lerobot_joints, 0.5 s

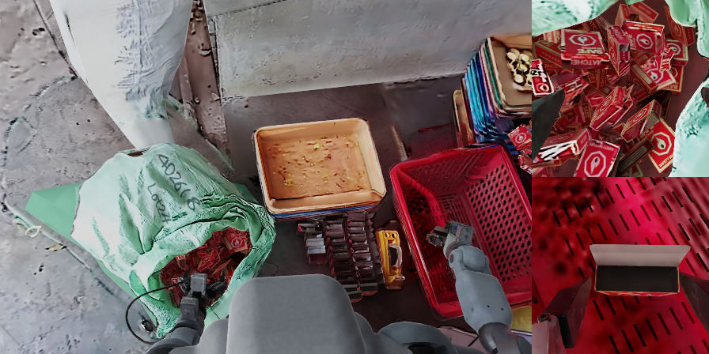R joints -71 38 18 66 62 -24 1, 410 -601 67, 52 -14 -84, -28 -96 -1, 71. L joints 114 -74 -30 -123 -10 15 -1, 307 213 226, 81 -12 -58, -15 -99 -1, 101. Camera -1 24 1517, 43 -1 -90, -6 -100 -2
{"right_j1.pos": -71.2, "right_j2.pos": 37.7, "right_j3.pos": 17.8, "right_j4.pos": 66.0, "right_j5.pos": 61.7, "right_j6.pos": -23.7, "right_j7.pos": 1.2, "right_grip.pos": 70, "left_j1.pos": 114.4, "left_j2.pos": -73.6, "left_j3.pos": -30.1, "left_j4.pos": -123.2, "left_j5.pos": -10.3, "left_j6.pos": 15.1, "left_j7.pos": -1.3, "left_grip.pos": 100}

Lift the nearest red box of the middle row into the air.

{"right_j1.pos": -81.6, "right_j2.pos": 33.0, "right_j3.pos": 24.2, "right_j4.pos": 76.6, "right_j5.pos": 67.6, "right_j6.pos": -24.5, "right_j7.pos": 5.6, "right_grip.pos": 71, "left_j1.pos": 114.4, "left_j2.pos": -73.6, "left_j3.pos": -30.1, "left_j4.pos": -123.2, "left_j5.pos": -10.3, "left_j6.pos": 15.1, "left_j7.pos": -1.3, "left_grip.pos": 100}
